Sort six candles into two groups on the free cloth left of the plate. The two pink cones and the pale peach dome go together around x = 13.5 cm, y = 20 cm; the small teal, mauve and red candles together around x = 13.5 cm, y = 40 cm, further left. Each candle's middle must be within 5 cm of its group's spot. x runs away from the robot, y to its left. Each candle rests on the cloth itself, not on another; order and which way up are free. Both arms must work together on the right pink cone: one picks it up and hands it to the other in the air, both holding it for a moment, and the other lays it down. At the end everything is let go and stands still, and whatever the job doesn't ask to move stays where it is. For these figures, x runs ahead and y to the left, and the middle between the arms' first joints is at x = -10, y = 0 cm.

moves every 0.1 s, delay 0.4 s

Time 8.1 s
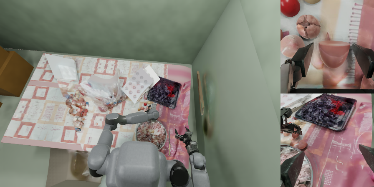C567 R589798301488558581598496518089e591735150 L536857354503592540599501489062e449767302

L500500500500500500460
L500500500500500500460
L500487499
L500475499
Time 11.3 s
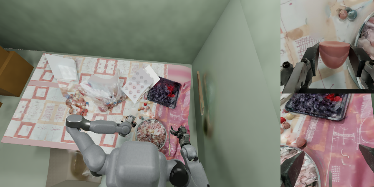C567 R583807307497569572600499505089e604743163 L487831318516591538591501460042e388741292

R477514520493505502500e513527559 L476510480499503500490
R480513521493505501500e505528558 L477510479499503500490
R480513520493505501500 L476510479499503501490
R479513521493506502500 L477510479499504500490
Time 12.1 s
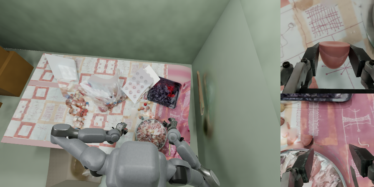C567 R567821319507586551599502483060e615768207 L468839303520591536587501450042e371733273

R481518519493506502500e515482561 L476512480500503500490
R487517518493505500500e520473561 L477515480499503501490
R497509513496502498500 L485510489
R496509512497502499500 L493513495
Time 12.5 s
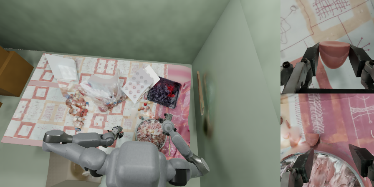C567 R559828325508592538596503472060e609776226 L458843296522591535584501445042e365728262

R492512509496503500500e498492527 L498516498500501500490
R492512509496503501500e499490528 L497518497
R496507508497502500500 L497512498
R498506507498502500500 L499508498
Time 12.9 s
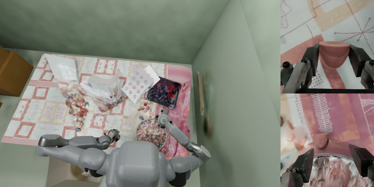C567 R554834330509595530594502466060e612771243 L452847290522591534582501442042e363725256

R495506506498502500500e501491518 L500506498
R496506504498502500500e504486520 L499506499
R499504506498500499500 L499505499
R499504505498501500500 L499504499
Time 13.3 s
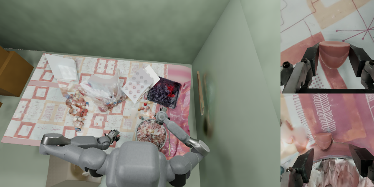C567 R552839333509597524592500461060e611768253 L451853290523591534581501442042e364727259

R497504504e502490513 L500504499
R497505503499501500500e504486516 L500504499
R500503504 L500503498
R500501503 L499502498500501500520
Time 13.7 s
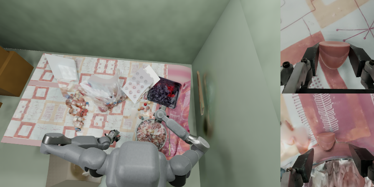C567 R550841334510598520591499459060e611766258 L451855290523591534581501442042e364729260

R499500502e501496504 L500501499500501500520
Re501496504 L499500499499500500517
L499500499500500500506
hold
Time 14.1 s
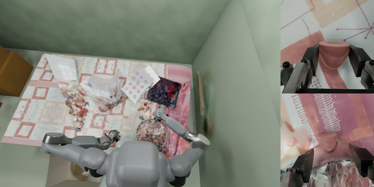C567 R550842335510598518590499457060e612763262 L451856290523591534581501442042e365729260

L498500501
L498501500
L498501500
L498500499
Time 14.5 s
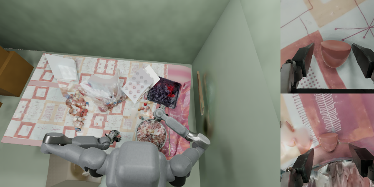C567 R549842336510598519591499458060e612762263 L452856290524591533581500441061e365729260

hold
hold
hold
hold
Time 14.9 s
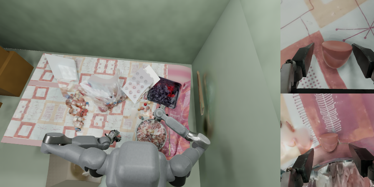C567 R549842336510598519591499458060e612762263 L451856290523591533581501441061e365729260

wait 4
R499508502499501500500
R499517504499502500500
R500521505
R501521503e500495507
R501515501e503491508
R504511502
R503510503
R502510502
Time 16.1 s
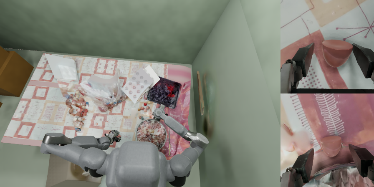C567 R549847338510598518590499456060e610763264 L451856290523591533581501441061e365729260

R500509500
R500507499e502493506
R500506500e502492507
R502505502
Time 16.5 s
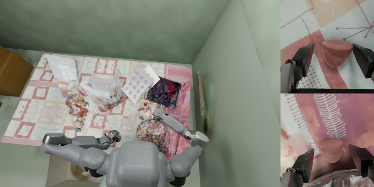C567 R550853339510598518590499456060e610761266 L451856290523591533581501441061e365729260

R502506502
R500505501
R500503500
R499502499e501496503
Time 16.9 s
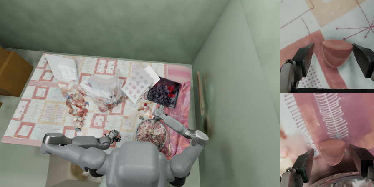C567 R550856339510598518590499456060e610760268 L451856290523591533581501441061e365729260

Re502496503
hold
hold
hold
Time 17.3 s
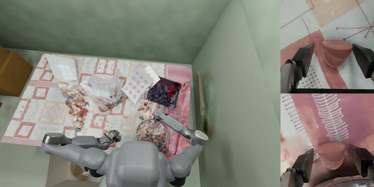C567 R550858339510598518590499456060e610760268 L451856290523591533581501441061e365729260

hold
R500500500500500500460
R500500500500500500460
R500500500500500500460
R500500500500500500461
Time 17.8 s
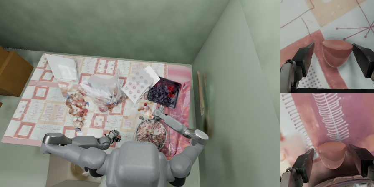C567 R550858339510598518590499456060e610759269 L451856290523591533581501441061e365729260

R500500500500500500461
R500500500500500500461
R500488500
R500477500
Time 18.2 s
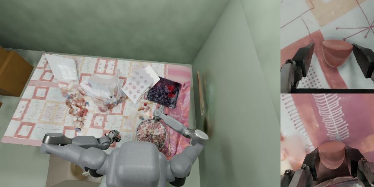C567 R550858339510598518590499456041e610759269 L451856290523591533581501441061e365729260

R496466503501504507490
R493462502501507513490
R498472504501505509490
R488481502501504508490
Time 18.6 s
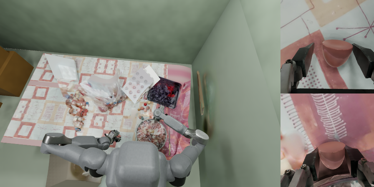C567 R551855338511598517590498456041e611758268 L451856290523591533581501441061e365729260

R475486498500505511490e505494498
R472487497500506511490e504495499
R475488497500505509490
R473489496500505510490 L497488496
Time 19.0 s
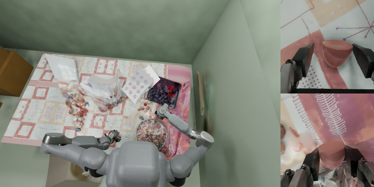C567 R548844339499599516586509449041e616754265 L451856290523591533581501441061e365729260

R472490496501505511490 L493475492
R473490496500505510490 L495467491500498494500
R473490495499505510490 L498464492501495488500
R482493498500503506490 L497479496501496492500
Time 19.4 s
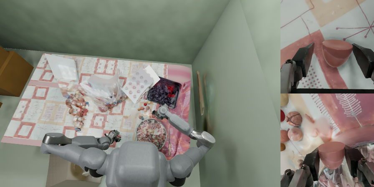C567 R537839337485598516579522442041e617753265 L451856289523591533581501441061e364728258

R482494497500503506490 L506485505501496491500
R475491496500504509490e495515490 L515481513502494485500
R471489495500504511490e493519487 L515479520502492484500
R471490495500505511490 L517481524502492484500
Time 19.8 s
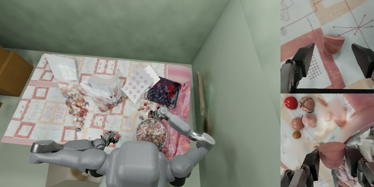C567 R527835336473595518570532436041e617755263 L448844286530589535583494445061e360717246

R482494496500503506490 L510489518502496491500
R481494496500503506490 L510490517502496491500
R476491497500505509490e489519488 L518483521502493485500
R482493496500502507490e489520488 L512488516502496491500
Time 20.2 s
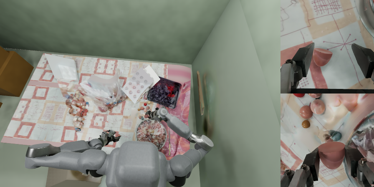C567 R518832334463591519562540432041e615760259 L455836291545580540585477452061e359713242

R481493495499503507490 L511489516502496491500
R476491497499505509490 L518483521502494485500
R481493496500503506490 L512490515501496490500
R483494496500503506490e487518487 L511490515501496491500
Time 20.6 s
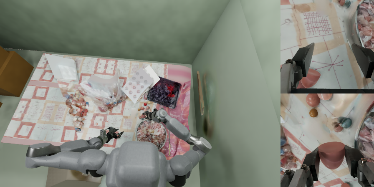C567 R511829333455587521554545429041e613765256 L461831298554570546583464458061e359713243

R477491497500504509490e483523483 L518484520502494486500
R481493495500503507490 L513489514502496490500
R485494497500502505490 L510493511501497492500
R484493498500503506490 L511490513501496491500
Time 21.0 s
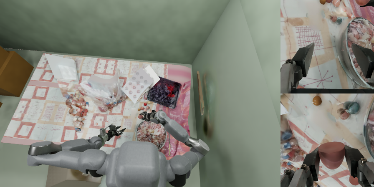C567 R504827332449583523545549426041e610769253 L466825304561560552579452463061e360715245

R483493497500503506490e485516487 L512490513501496491500e502512503
R487495497500502505490e484516487 L509493509501497493500e501511500
R488494497500502505490 L507495508501498494500
R491495499500501504490 L506495507500498495500
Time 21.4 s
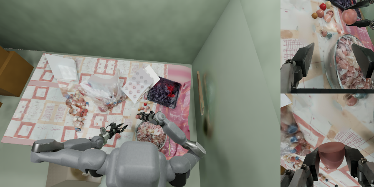C567 R498825331443579525538552424041e607774249 L471821310565550557574442467061e360718248

R491496499500501503490 L505496507500498496500
R493497499e489510492 L505496505500499497500
R494497499500501502490e488510491 L504497505501499497500
R492495499500501503490 L504497505501499497500
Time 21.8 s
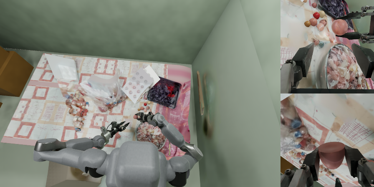C567 R493823330439574527532554422041e602779244 L475817314567542561569435469061e361722250

R494497499500501503490 L504498504500499497500
R494497499 L504497505500499497500
R496498499 L503498503
R497498500e493505495 L501499502
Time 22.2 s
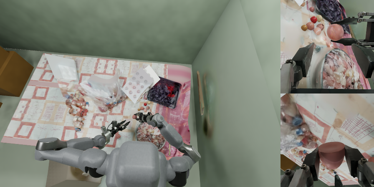C567 R490822330437572528529555422041e599782242 L477815316568538563566431470061e362724251

R499498500e494505495
R498498499
hold
hold
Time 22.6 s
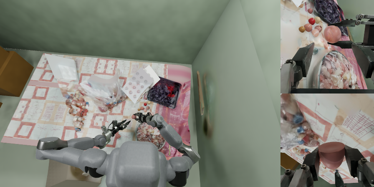C567 R488821330436571528527556421041e598783241 L478814317568536563564429471061e362725252

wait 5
L508502505500498501500
L515505509500497502500
L520504511
L517504512
L509504510
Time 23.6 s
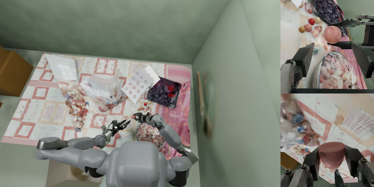C567 R488821330436571529527556421041e596784240 L478814317568536564564429471061e362725252

L507504508e503512500
L507505509e503513499
L507504507
L504504505
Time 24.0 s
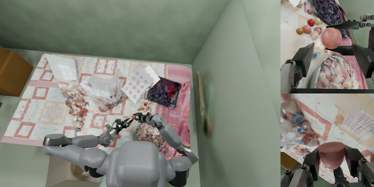C567 R488821330436571529527556421041e596784240 L485817322566537565566430472061e365733258

L503503503
L502503503
L503503504
L503503505
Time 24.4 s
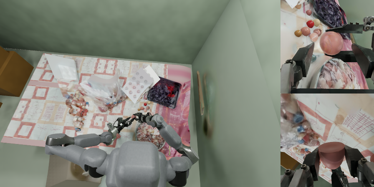C567 R488821330436571529527556421041e596784240 L488818325566537565566430472061e366737259

L503502505e502508496
L502501504e501508494
L501501501500499500460
L500501500500499501460
